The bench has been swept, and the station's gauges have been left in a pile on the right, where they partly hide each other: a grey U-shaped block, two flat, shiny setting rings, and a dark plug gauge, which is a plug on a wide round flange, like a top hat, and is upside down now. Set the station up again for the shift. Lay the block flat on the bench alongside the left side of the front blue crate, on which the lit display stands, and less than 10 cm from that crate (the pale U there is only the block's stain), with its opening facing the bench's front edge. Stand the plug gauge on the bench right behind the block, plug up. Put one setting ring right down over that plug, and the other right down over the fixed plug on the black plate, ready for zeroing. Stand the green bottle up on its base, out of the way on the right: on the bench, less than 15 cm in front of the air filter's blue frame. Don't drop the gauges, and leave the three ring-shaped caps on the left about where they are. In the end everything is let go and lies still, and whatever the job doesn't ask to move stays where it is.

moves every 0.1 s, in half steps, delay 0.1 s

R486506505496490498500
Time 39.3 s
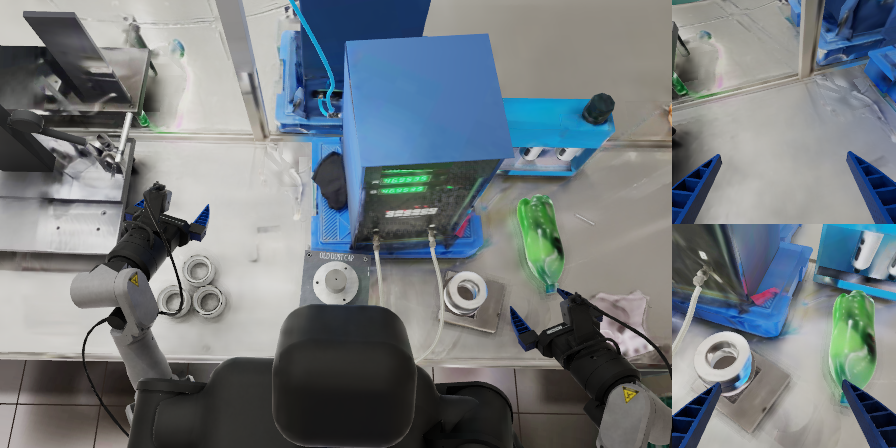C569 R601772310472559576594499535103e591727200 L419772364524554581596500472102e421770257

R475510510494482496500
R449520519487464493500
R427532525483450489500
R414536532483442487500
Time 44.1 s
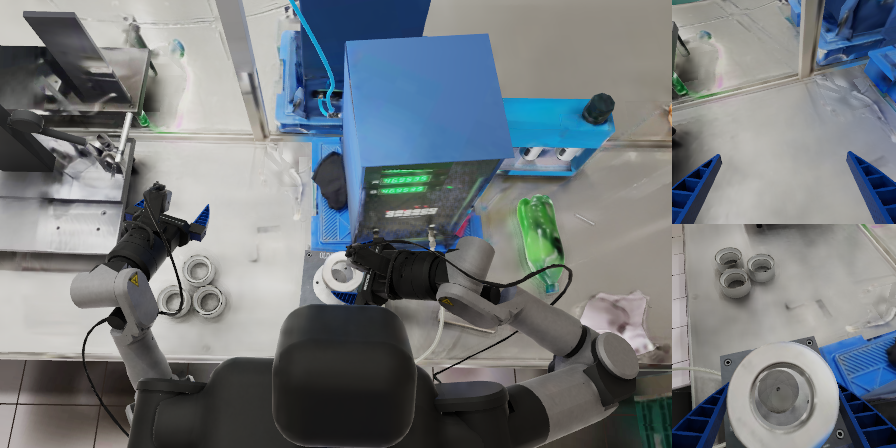C569 R501772324428567520528500596084e606732273 L419772364524554581596500472102e421770257

R492508503
R492498503
R492492503
R494492502
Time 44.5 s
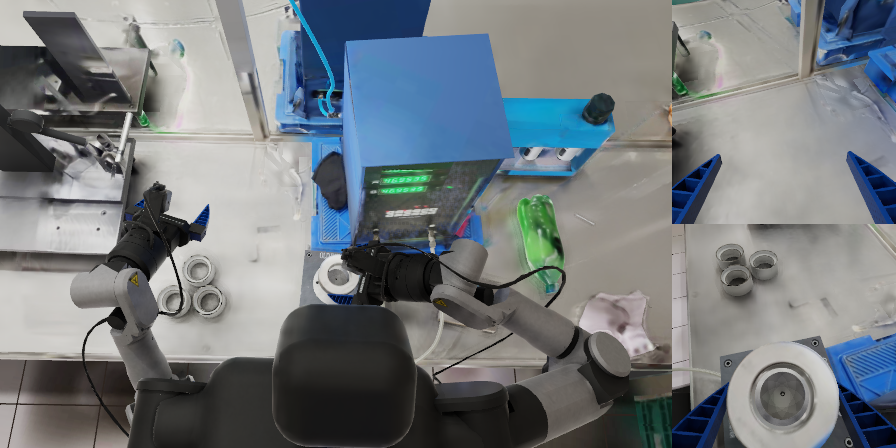C569 R501775323428567520527501596084e605734273 L419772364524554581596500472102e421770257

R494492502
R494492502
R494490504
R494490504
R494492502
R494492502
R494492502
R494494502
R496494502
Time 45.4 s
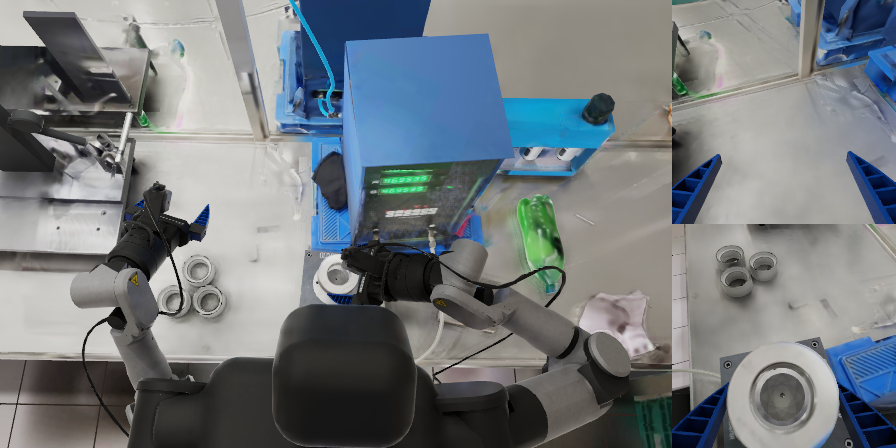C569 R500774324428566520527501596084e605734273 L419772364524554581596500472102e421770257

R498494502
R498496502
R498496500
R498496500
R498496500
R498496500
R498496502
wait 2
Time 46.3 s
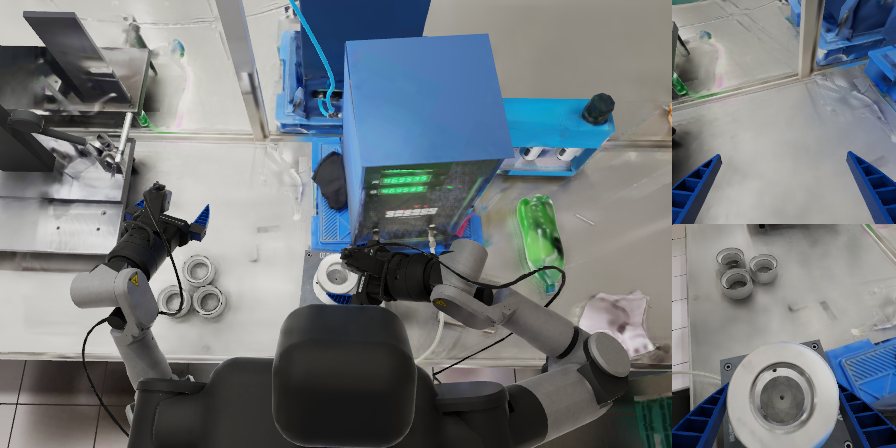C569 R500774324428566521527500596084e605734273 L419772364524554581596500472102e421770257

hold
R498502500
R498506500
R500516498
R502524498
R502528496
R500526498
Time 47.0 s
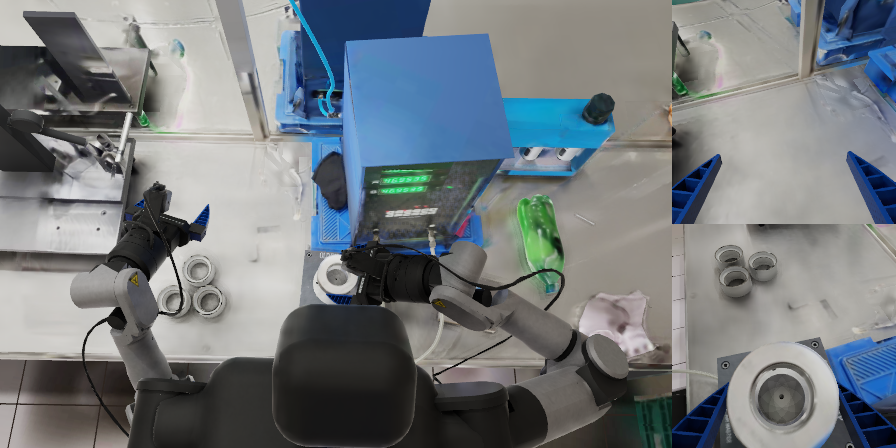C569 R500777324427566521527500596084e604736272 L419772364524554581596500472102e421770257

R498524496
R498524498
R498524498500500496490
R496524498497500492490
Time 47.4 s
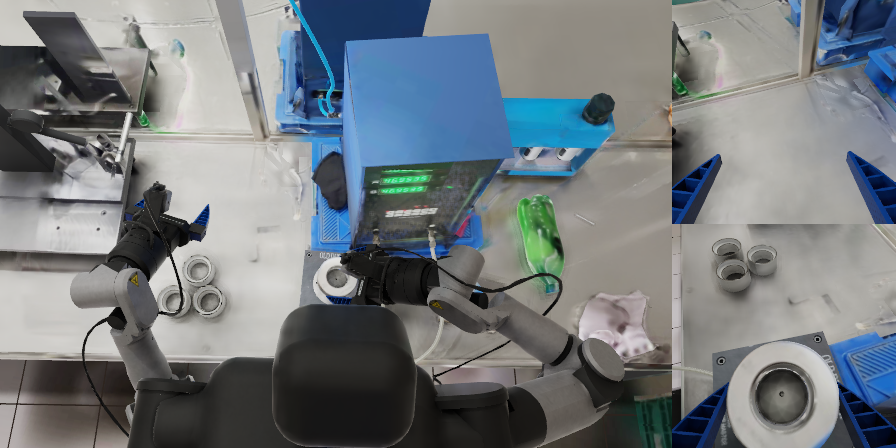C569 R500781324428566521528500596084e603738271 L419772364524554581596500472102e421770257

R496524498497498488490
R496524500497500486490
R496526500497500490490
R496526498497498492490
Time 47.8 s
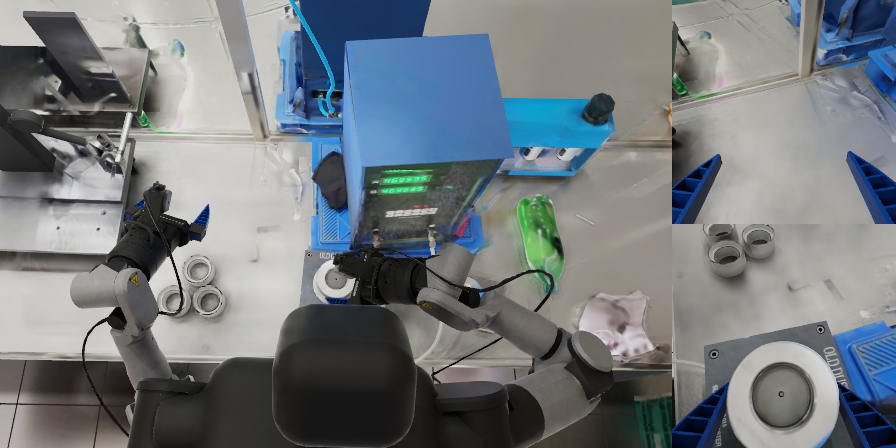C569 R499786324433571520528499596084e601740274 L419772364524554581596500472102e421770257

R500520498498500494490
R498512498
R500508498
R500504498
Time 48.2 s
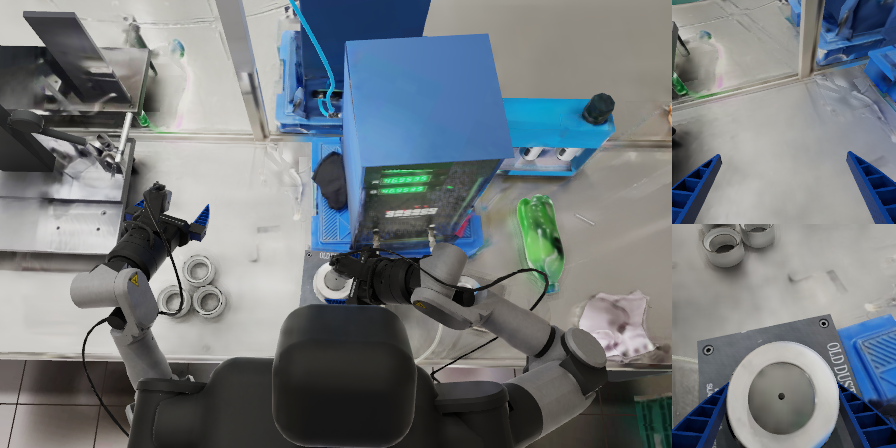C569 R499789324435574519528500596084e599741275 L419772364524554581596500472102e421770257

R500502498500498498517
R500502498500498498517
R502504498498500498513
R504506496
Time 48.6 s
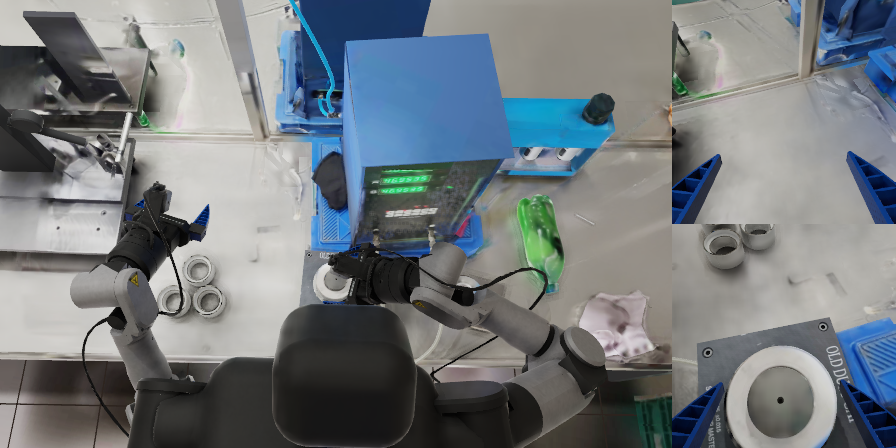C569 R499788324435573519527499596099e599741275 L419772364524554581596500472102e421770257

R510494495
R514480493
R527456490
R539436487
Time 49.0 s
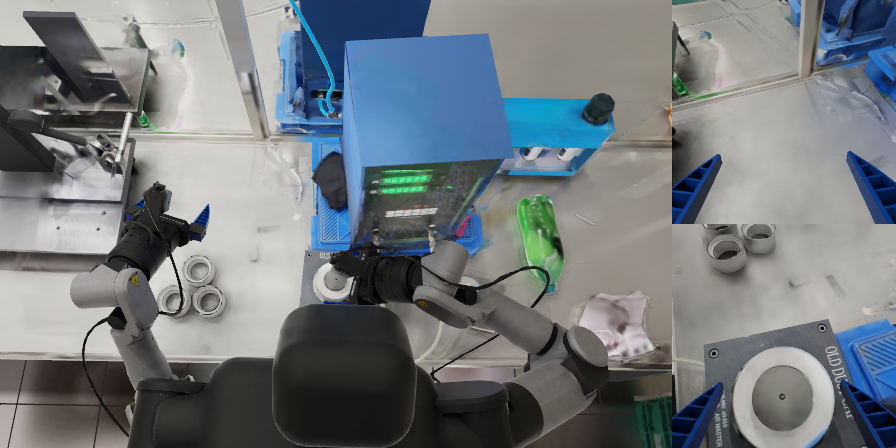C569 R500784324435573519528500596099e600739275 L419772364524554581596500472102e421770257

R567432484494500498500
R589436476490500501500
R613448474488502499500
R622454470486502497500
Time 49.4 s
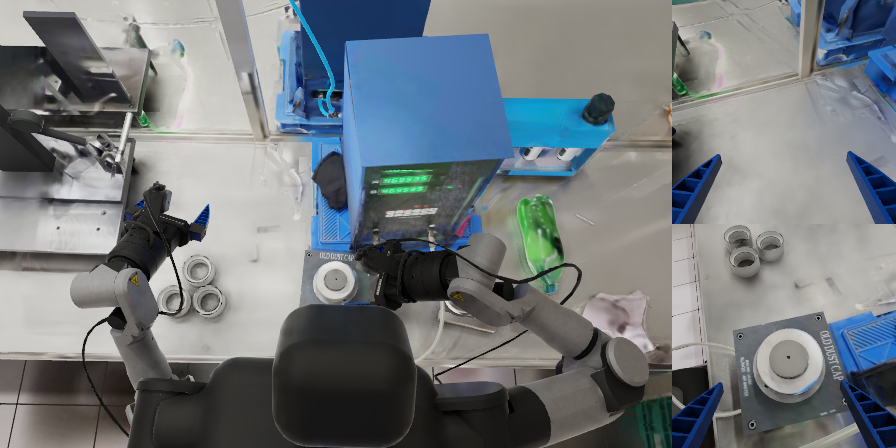C569 R512769319432572514526506596099e610727269 L419772364524554581596500472102e421770257

R629482479487508493500
R629508487491510491500
R628542492493514486500
R626566500497516482500
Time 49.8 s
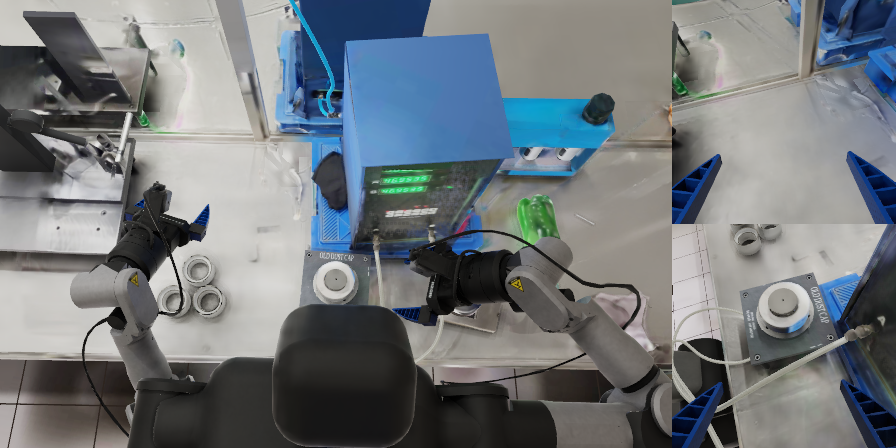C569 R536765315435575512529510595099e617714253 L419772364524554581596500472102e421770257

R624578500499516480500
R622578502499518480500
R616576500499516482500
R610572499499514484500
